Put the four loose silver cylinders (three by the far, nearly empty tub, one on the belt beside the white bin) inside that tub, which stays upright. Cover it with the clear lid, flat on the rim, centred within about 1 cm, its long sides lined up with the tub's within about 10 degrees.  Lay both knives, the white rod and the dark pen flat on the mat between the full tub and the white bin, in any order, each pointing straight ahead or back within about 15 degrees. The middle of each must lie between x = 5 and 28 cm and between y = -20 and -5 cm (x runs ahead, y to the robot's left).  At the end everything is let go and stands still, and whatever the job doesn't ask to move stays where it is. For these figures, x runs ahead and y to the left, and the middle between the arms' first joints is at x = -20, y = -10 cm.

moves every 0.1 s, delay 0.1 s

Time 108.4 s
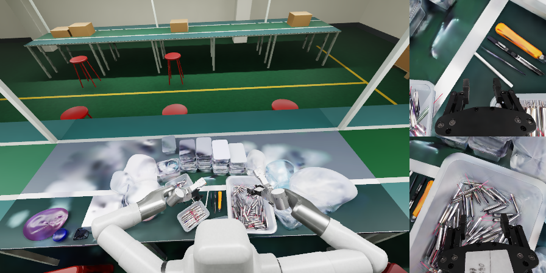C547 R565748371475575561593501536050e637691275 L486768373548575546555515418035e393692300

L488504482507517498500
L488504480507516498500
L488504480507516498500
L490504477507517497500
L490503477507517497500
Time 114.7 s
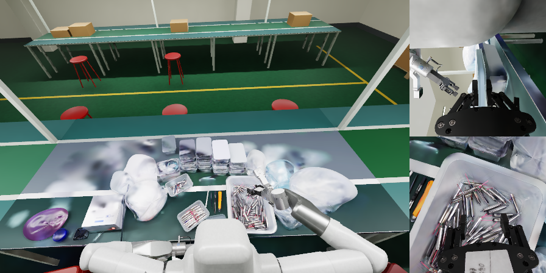C547 R565748371475575561593501536050e637691275 L504769300600506508494600499010e385707280

L495451513
L497470509
L499488505
L500498501
hold
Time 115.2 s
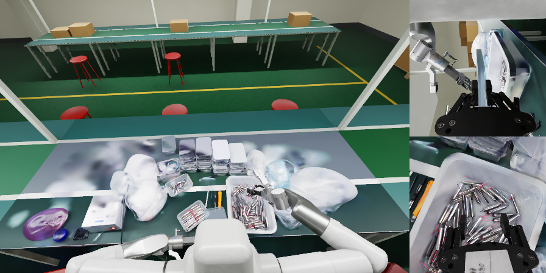C547 R565748371475575561593501536050e637691275 L502752304600505508495600500010e382698269

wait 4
L499503512506495501491
L497507524511491502491
L496509530513488503491
L495510532513487503491
L495510532511486504491
L494510533510485505491
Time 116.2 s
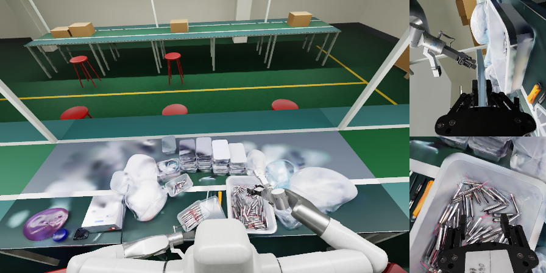C547 R565748371475575561593501536050e637691275 L499754318595506529488598519010e382699270

L494508533509483504490
L493507533507483504490
L497505517503491502490
L497503518502490502490
L493504529503484503490
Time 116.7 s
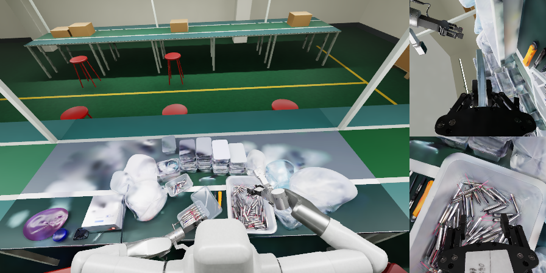C547 R565748371475575561593501536050e637691275 L495757334584508554475593526010e383702274

L493503532502482503490
L493503531501482502490
L493502530499481501490
L493502529498481500490
L494500528498482498490
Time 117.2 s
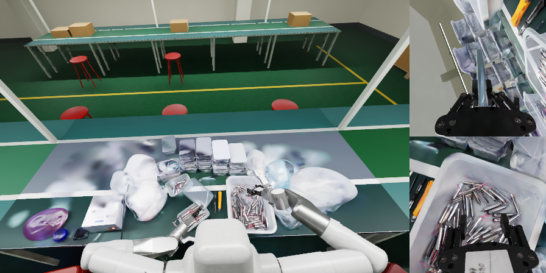C547 R565748371475575561593501536050e637691275 L488759351559510580462591516010e386708281

L493501528498482498490
L492501527497482497490
L492500527497482496490
L492499526497482495490
L493499526497482494490
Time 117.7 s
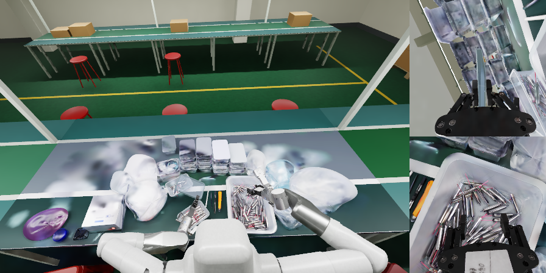C547 R565748371475575561593501536050e637691275 L482759366529512595464593499010e393718290

L491500525497482493490
L487503524496480492490
L487504523496481491490
L488504522497481489490
L487503522498481490490e542545481
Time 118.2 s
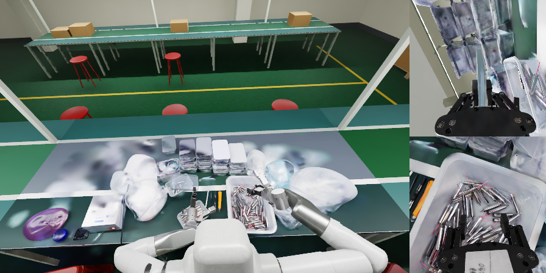C547 R565748371475575561593501536050e637691275 L476757378499514599478597486010e404740284

L488504521498482489490
L493505512499489493490
L494503510500491494490e528519491
L493504511499490493490e532520490
L493504512499489492490
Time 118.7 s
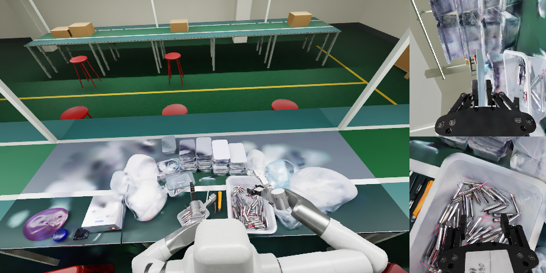C547 R565748371475575561593501536050e637691275 L471757387478516596495598483010e420754279

L497504507500493495490
L498504505500495497490e522511489
L497505505500495497490e525512486
L497508504499495496490
L497507504500496496490
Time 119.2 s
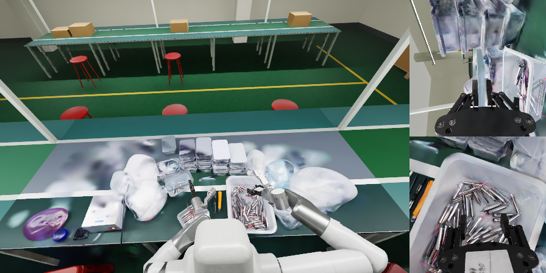C547 R565748371475575561593501536050e637691275 L468758390468517593505599484010e433761276

L497506504500496497490e523508488
L497506504500495497490e528509485
L498508502499496496490
L500505501
L501502500e507502495
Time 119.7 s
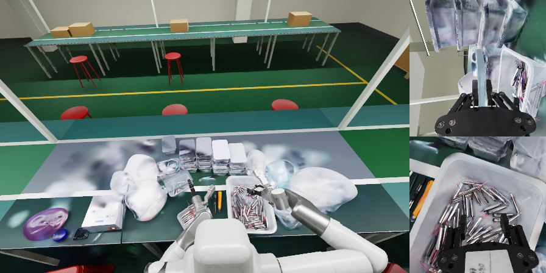C547 R565748371475575561593501536050e637691275 L467760392463518591511598485010e441763273

L501502499e506502495
L501503499
L501502499
hold
hold
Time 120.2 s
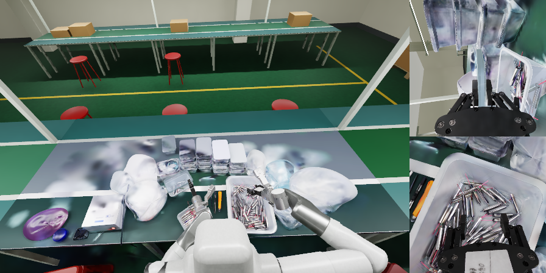C547 R565748371475575561593501536050e637691275 L467761392463518591512598485010e443764272

hold
L499510501
L498519503
L497525503e515504484
L497524502e518504483
L497522499
L498517499
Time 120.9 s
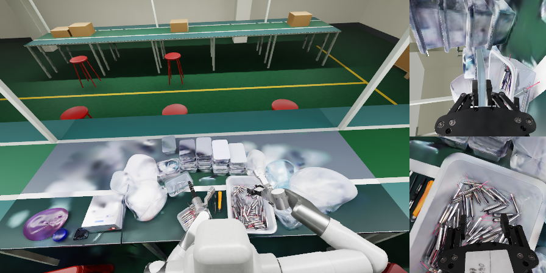C547 R565748371475575561593501536050e637691275 L466769394463518591511598485010e448765268

L499508500500500500518
L500503500500500500518
L500501500500500500516
hold
hold
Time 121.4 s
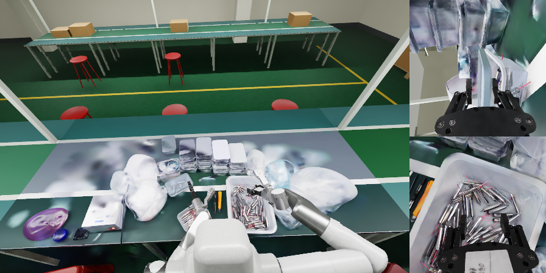C547 R565748371475575561593501536050e637691275 L466772394463518591511598485027e449765266

hold
hold
L507500500
L514500500
L524498500
L529496501
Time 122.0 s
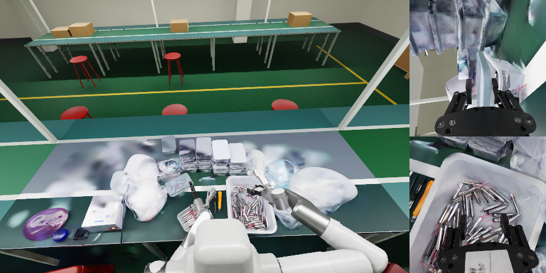C547 R565748371475575561593501536050e637691275 L468772393463518591511598485028e451765267

L526480501e517499510
L520466501e512498512
L515455501
L514453501
L508469501
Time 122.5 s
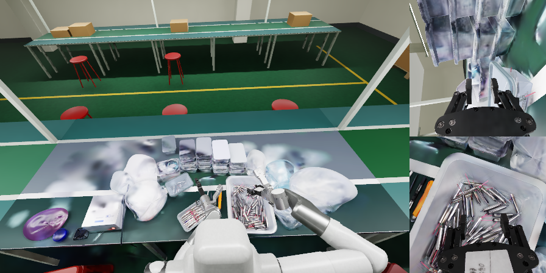C547 R565748371475575561593501536050e637691275 L479760394463519591511598484028e457764272

L504487501
hold
hold
hold
hold
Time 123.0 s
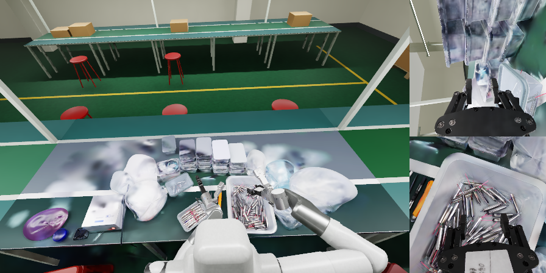C547 R565748371475575561593501536050e637691275 L481755394463518591511598485028e459764274

hold
hold
hold
hold
hold
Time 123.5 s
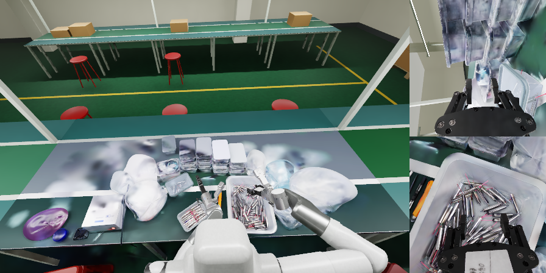C547 R565748371475575561593501536050e637691275 L481755394463518591511598485028e459764274

hold
hold
hold
hold
hold
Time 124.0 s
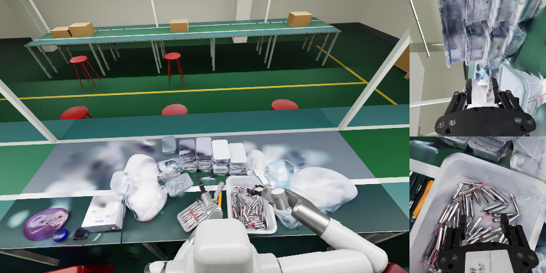C547 R565748371475575561593501536050e637691275 L481755394463518591511598485028e459764274

done
